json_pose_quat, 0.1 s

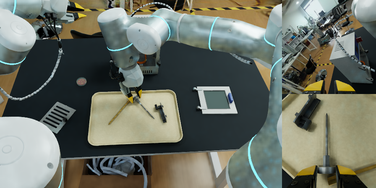R 710 21 22, -22 -26 -94, -61 79 -7, 32. L 871 214 347, 60 -63 -49, -77 -28 -57, 15. Camera 76 26 857, 62 -3 -79, -4 -100 1
{"right": {"position": [0.710, 0.021, 0.022], "rotation": [0.148, 0.313, -0.934, 0.088], "gripper": 0.032}, "left": {"position": [0.871, 0.214, 0.347], "rotation": [0.023, 0.622, -0.599, 0.504], "gripper": 0.015}}

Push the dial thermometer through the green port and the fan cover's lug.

{"right": {"position": [0.709, 0.022, 0.026], "rotation": [0.148, 0.316, -0.933, 0.089], "gripper": 0.000}}
